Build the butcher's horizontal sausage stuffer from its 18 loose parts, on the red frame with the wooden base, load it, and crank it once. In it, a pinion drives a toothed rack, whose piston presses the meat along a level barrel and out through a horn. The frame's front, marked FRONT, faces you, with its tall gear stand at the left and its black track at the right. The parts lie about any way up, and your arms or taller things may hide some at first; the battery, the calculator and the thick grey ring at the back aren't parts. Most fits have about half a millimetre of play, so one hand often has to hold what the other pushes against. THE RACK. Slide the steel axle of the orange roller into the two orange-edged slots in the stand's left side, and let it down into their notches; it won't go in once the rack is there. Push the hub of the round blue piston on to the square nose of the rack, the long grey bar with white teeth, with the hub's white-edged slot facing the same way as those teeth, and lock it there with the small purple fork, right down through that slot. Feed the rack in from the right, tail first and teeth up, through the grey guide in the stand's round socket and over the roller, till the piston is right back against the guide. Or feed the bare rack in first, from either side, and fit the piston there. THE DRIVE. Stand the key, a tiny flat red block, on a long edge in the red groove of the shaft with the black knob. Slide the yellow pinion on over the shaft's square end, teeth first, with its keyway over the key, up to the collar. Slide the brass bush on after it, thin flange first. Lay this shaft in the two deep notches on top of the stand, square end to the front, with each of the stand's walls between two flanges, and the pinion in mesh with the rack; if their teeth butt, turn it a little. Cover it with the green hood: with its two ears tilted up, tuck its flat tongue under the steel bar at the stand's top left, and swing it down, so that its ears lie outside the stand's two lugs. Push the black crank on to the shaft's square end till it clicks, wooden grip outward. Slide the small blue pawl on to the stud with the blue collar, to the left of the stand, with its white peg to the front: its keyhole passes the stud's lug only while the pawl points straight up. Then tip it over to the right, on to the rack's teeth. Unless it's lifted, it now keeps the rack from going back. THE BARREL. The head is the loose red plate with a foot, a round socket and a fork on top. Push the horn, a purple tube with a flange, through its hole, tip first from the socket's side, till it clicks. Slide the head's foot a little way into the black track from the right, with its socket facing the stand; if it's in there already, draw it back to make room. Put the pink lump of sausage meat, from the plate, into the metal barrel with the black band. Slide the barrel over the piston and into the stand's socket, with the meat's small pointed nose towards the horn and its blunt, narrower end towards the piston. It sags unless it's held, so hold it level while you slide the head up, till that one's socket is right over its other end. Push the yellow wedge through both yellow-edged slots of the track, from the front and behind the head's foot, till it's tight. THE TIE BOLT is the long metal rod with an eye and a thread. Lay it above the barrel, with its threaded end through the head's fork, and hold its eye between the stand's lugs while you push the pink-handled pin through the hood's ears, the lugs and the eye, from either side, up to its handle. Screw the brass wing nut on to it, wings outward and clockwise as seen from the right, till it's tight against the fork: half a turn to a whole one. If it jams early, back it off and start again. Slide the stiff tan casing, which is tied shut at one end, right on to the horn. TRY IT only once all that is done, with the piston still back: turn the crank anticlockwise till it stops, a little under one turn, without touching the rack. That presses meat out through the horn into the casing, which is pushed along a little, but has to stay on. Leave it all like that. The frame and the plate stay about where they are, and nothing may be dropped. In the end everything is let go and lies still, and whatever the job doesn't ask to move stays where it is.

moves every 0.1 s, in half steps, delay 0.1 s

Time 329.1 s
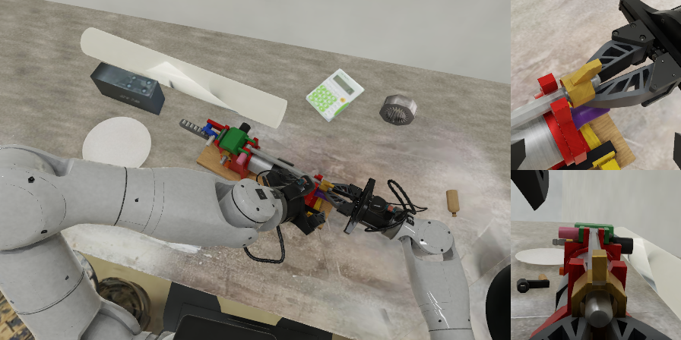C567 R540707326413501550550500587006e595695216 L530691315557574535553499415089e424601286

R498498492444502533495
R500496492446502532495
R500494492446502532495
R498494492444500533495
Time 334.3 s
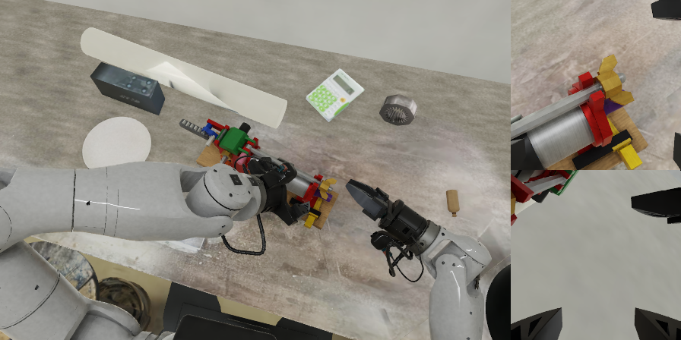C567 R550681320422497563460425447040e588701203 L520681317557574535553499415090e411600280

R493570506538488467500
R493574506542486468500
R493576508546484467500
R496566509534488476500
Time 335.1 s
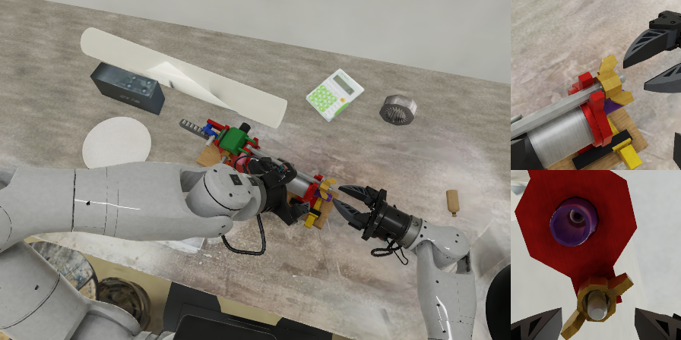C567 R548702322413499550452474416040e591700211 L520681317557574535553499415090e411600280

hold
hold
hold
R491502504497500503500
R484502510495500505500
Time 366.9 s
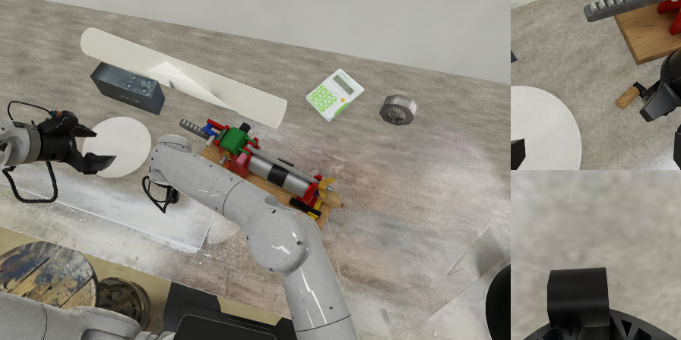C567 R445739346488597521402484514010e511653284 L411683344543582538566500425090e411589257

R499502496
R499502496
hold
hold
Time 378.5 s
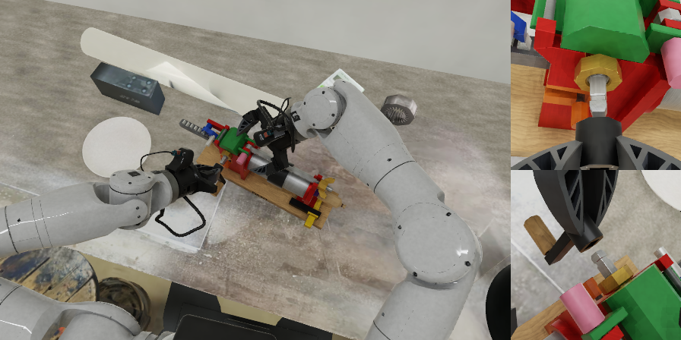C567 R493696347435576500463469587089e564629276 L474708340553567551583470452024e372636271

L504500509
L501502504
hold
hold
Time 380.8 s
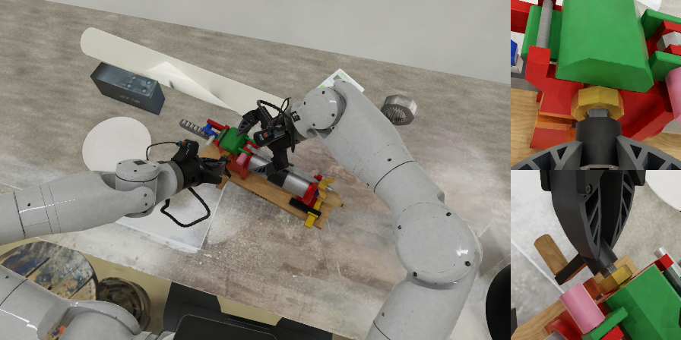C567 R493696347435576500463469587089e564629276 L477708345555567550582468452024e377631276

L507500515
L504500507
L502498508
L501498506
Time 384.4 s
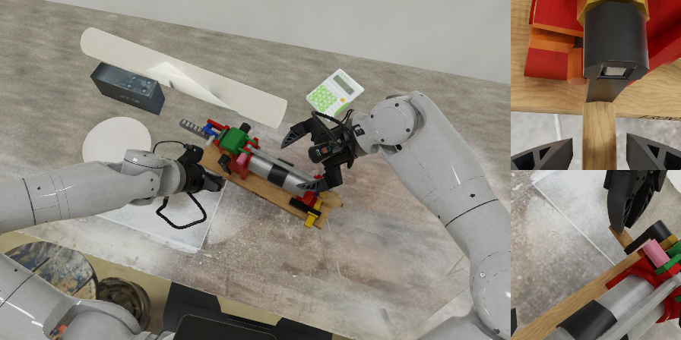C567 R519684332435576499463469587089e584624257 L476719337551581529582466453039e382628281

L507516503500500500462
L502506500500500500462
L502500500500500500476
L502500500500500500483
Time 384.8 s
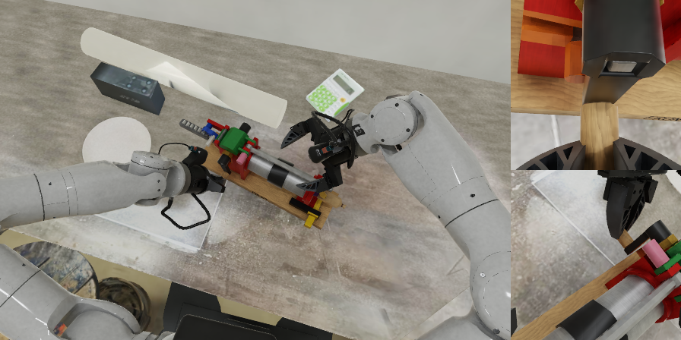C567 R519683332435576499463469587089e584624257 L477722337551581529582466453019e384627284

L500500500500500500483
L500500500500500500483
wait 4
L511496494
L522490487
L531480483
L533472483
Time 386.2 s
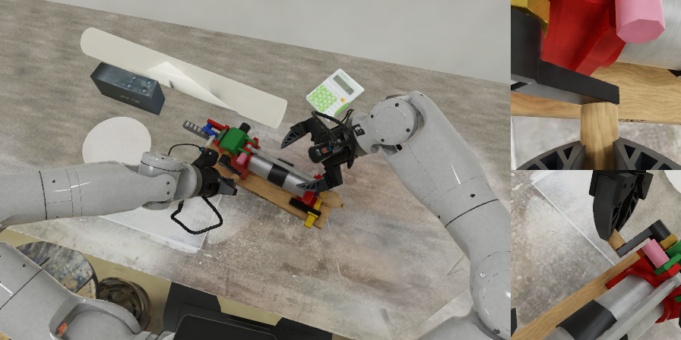C567 R519683332435576499463469587089e584624257 L484714333550582528582466454019e387623284

L503448503
L495448507
L487450513
L479452517
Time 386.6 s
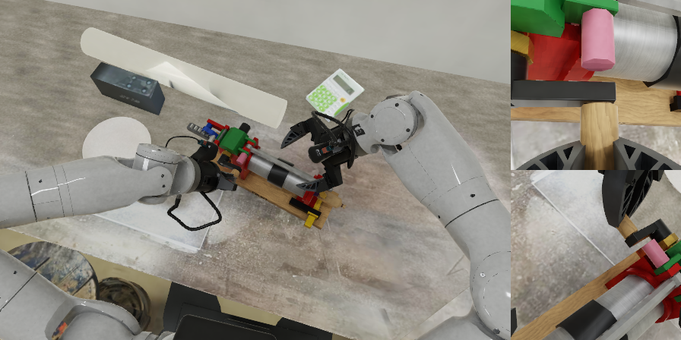C567 R519683332435576499463469587089e584624257 L484705333550582528582466453019e386621280

L472460522
L468466523
L463476527
L459482529
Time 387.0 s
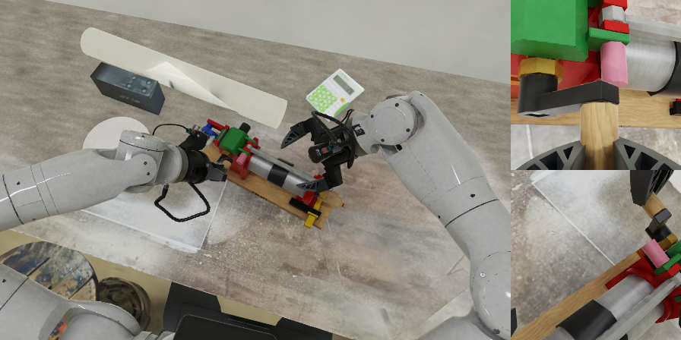C567 R519683332435576499463469587089e584624257 L480699335550582528581466453019e382622276

L457494530
L457502530
L459514529
L461522527
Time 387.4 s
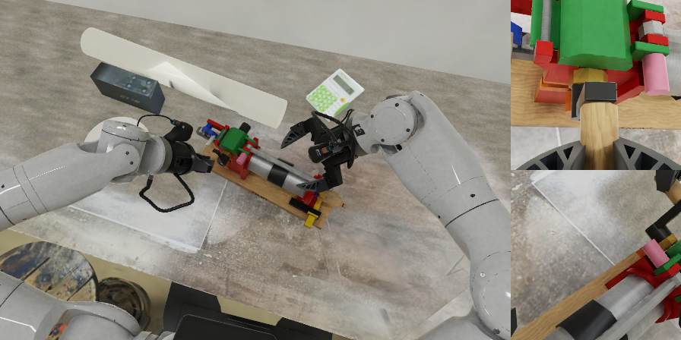C567 R519683332435576499463469587089e584624257 L472698340551581528581466453019e378626273

L464532524
L468538521
L479544515
L486546509
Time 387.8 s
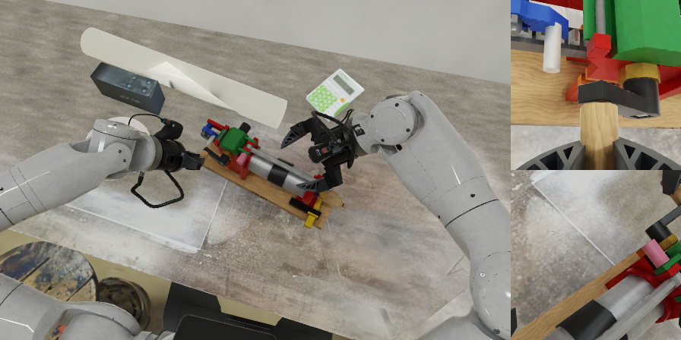C567 R519683332435576499463469587089e584624257 L465704344550581529581466453019e375631273

L497548503
L502548500
L509542496
L513534493
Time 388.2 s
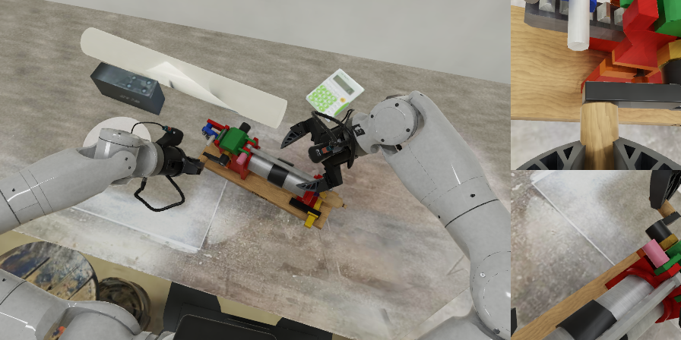C567 R519683332435576499463469587089e584624257 L464714345550581529582466453019e376633275

L511524494
L509518496
L511514495
L511514494
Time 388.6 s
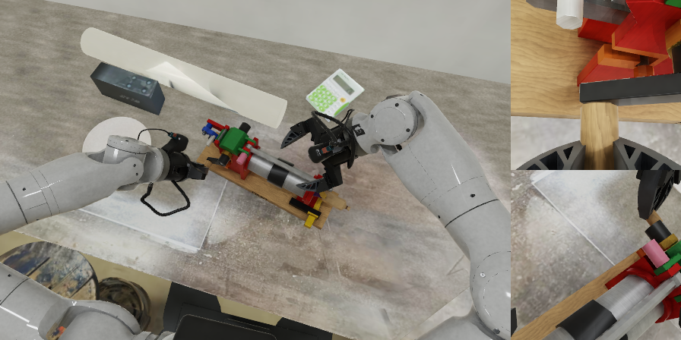C567 R519683332435576499463469587089e584624257 L466718344551581529582466454019e377633277

L511512494e502506508
L511510494
L513510493
L513510493
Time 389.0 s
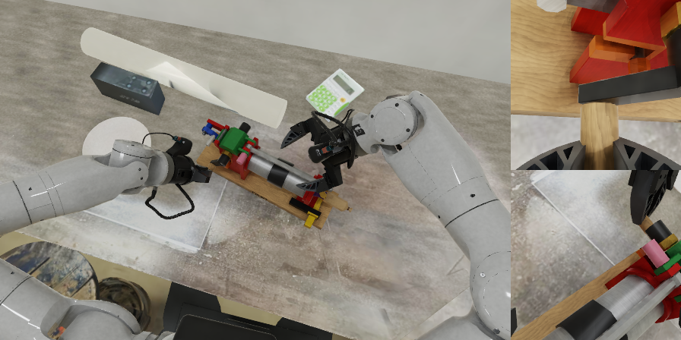C567 R519683332435576499463469587089e584624257 L468720343550581529582466453019e378633278

L509506496
L505502497
L503502497
L503502497
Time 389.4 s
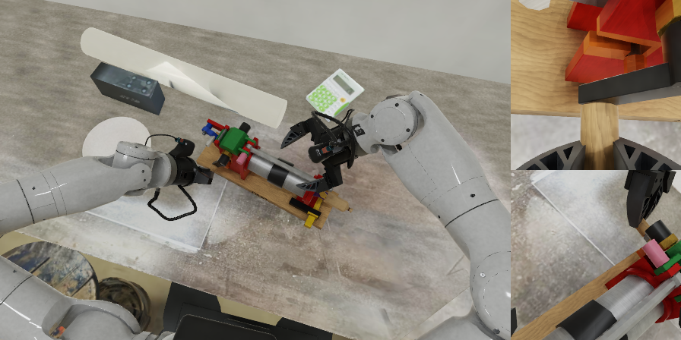C567 R519683332435576499463469587089e584624257 L469721342550582529582466453019e378633279

L503502497
L503502497
L503502497
L503502497
L503502497
L503502497
L503500497
L503500497
L503502497
L507504496
L511504494
L509504494
L509502494
L507502494
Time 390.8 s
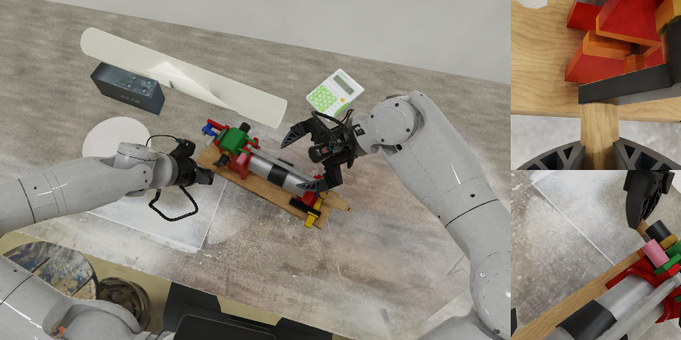C567 R519683332435576499463469587089e584624257 L469722342550582530582467454019e379633280

L507502494
L507502492
L507502492
L507500494
L507500494
L507502492
L507502492
L507502494
L507500494
L507500492
L503502495
L500502498500500500490
L500502498500500500517
L500502498500500500517
L500502498500500500513
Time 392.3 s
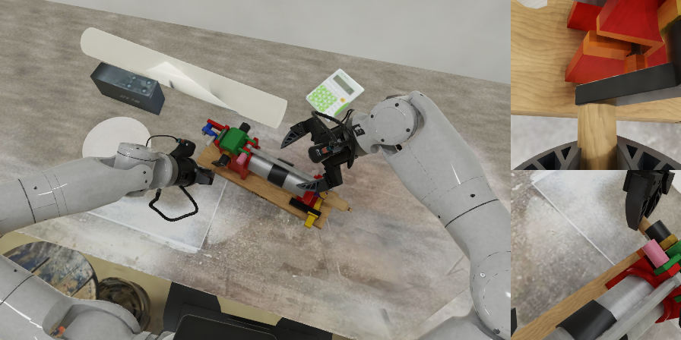C567 R519683332435576499463469587089e584624257 L469722342550582530582467454021e379633280

hold
hold
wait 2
L493488495
L486474491
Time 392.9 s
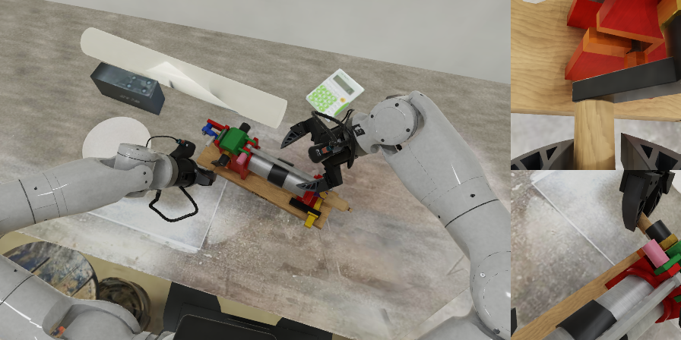C567 R519683332435576499463469587089e584624257 L469722342550582529582467454033e378633279

L475452487
L468436484
L480416494
L495404503
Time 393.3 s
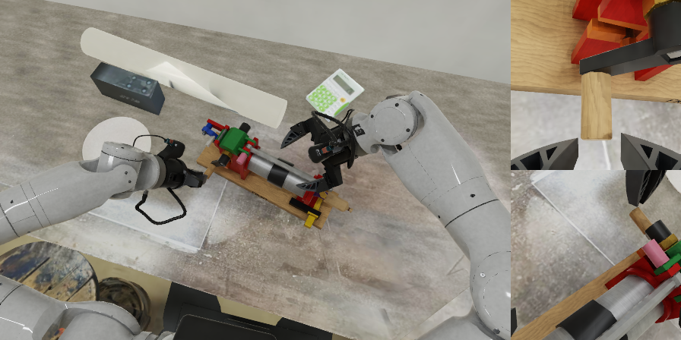C567 R519683332435576499463469587089e584624257 L464715338549583528582467454033e373636272

L499420506
L502442508
L499470504
L499486504
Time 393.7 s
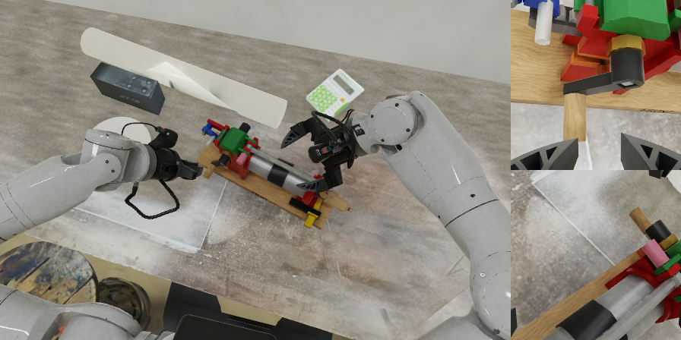C567 R519683332435576499463469587089e584624257 L463700338550582529582466454033e370637267

L500496502
hold
hold
hold
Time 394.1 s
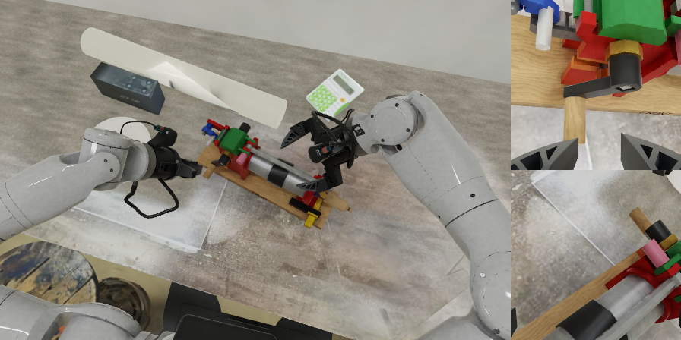C567 R519683332435576499463469587089e584624257 L463700338550582529582467454033e370636267

hold
hold
hold
hold
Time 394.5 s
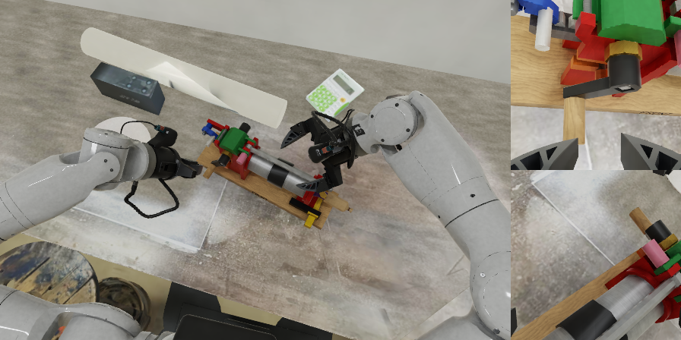C567 R519683332435576499463469587089e584624257 L463699338550582530582467454033e370636267

hold
hold
hold
hold
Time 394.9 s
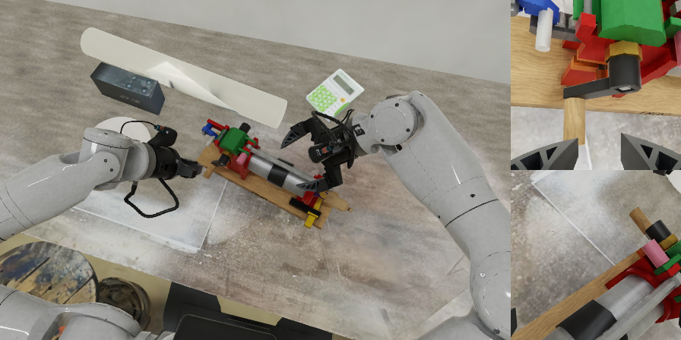C567 R519683332435576499463469587089e584624257 L463699338550582530582467454033e371636267

done
